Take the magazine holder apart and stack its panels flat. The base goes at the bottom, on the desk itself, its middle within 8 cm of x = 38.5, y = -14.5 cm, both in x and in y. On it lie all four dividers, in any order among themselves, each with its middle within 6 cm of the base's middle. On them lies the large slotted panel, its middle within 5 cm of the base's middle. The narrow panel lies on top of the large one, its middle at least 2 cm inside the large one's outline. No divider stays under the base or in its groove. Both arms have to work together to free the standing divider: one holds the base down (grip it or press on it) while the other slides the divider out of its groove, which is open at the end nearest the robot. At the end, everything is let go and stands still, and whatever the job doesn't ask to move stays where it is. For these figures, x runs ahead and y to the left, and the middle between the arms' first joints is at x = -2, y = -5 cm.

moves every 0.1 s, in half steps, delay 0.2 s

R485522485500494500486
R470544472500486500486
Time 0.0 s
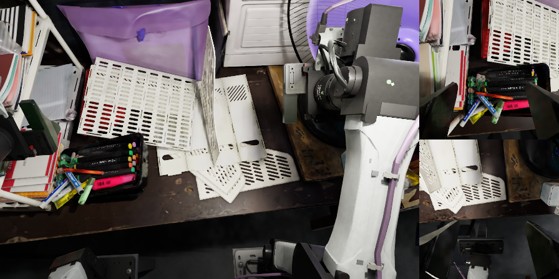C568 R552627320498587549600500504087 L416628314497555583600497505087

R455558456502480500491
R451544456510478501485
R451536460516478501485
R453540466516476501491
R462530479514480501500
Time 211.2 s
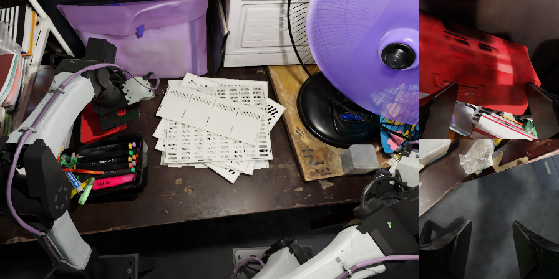C568 R605659279562568538576458451054 L431684350499597523537522410087

L495530512490512499500
L497530510490512499500
L500532502488510499500
L504532498488510499500
L506532496488510499500
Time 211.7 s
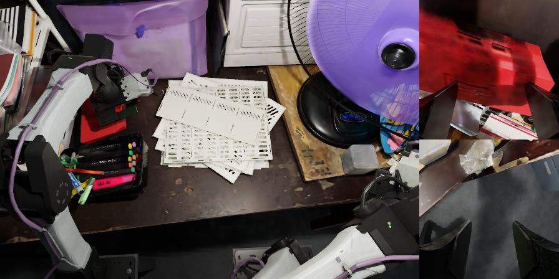C568 R605659279562568538576458451054 L430683353499597524536523409087

L504532494488510499500
L506532494488508499500
L506530494488508499500
L506520496492506497500
L506520496494504498500
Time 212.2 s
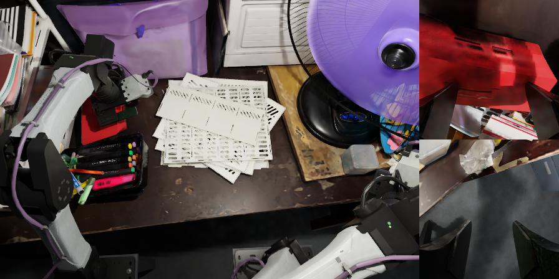C568 R605659279562568538576458451054 L430685353499598522533521408087

L506520496494504498500
L506520496494502498500
L504510496
L504500498
L504492498
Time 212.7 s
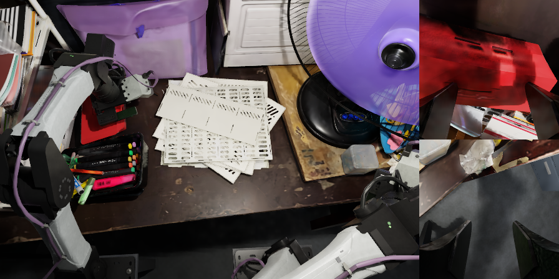C568 R605659279562568538576458451054 L430685353499598521532520408087

L504484498
L504476498
L502470500
L502470496
L501472490
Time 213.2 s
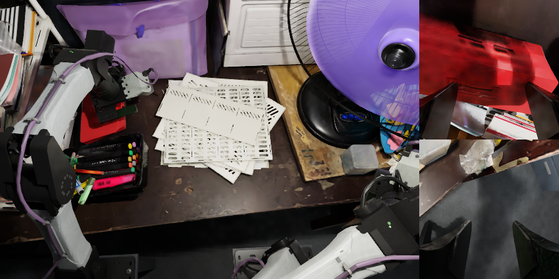C568 R605659279562568538576458451054 L430683355499598521532520407087

L501470488
L499468488
L499474488
L499484486
L499492484
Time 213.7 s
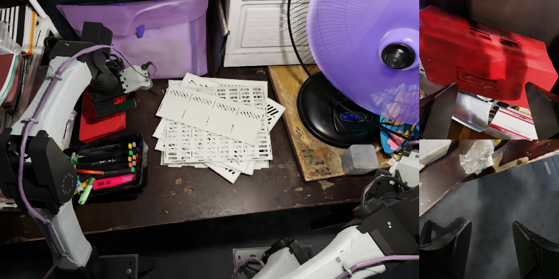C568 R605659279562568538576458451054 L430678356500598521531520407087

L501492486
L501492488
L501492488
L501492492
L500490494
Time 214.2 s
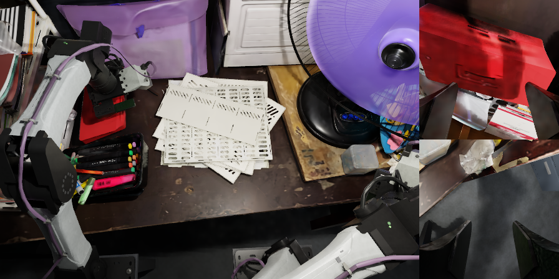C568 R605659279562568538576458451054 L430678355500598520531519407087

L500490498
L500492500
L500492500
L500494500
L500494500
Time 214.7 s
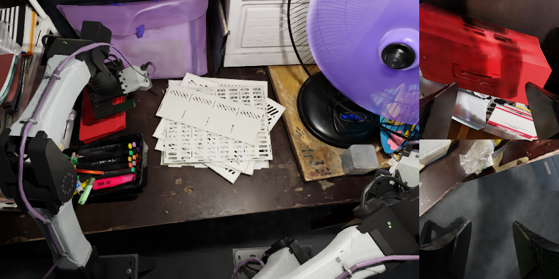C568 R605659279562568538576458451054 L430678354500598518531517407087

L500494500
L500494500
L500494500
L500496500
L500496500
L500496500
L500496500
L500496500
L500496500
L500496500
L500496500
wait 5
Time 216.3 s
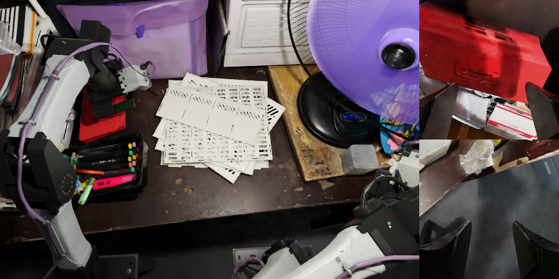C568 R605659279562568538576458451054 L430677354500598519531518407087

L485502481502514498500
L473500464504526496500
L464496451506540496500
L463486461512548497500
L470490472514552495500
L476498478512552497500
